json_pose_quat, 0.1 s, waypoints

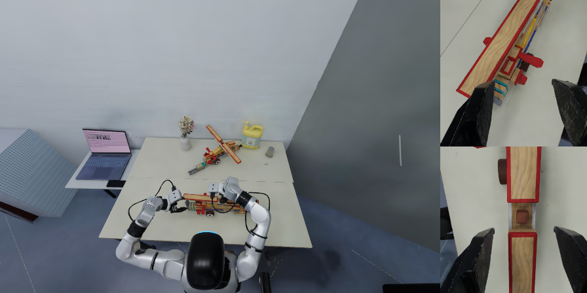R 309 -39 215, 2 26 -97, 100 -6 0, 51. L 262 151 236, 31 -67 -67, -91 -42 0, 51. Camera -57 -44 1066, 65 2 -76, 3 -100 -1
{"right": {"position": [0.309, -0.039, 0.215], "rotation": [0.087, -0.723, -0.679, -0.095], "gripper": 0.051}, "left": {"position": [0.262, 0.151, 0.236], "rotation": [0.220, 0.770, -0.493, 0.340], "gripper": 0.051}}

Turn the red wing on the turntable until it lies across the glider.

{"right": {"position": [0.308, -0.039, 0.239], "rotation": [0.090, -0.725, -0.677, -0.092], "gripper": 0.052}, "left": {"position": [0.275, 0.116, 0.227], "rotation": [0.238, 0.758, -0.469, 0.387]}}
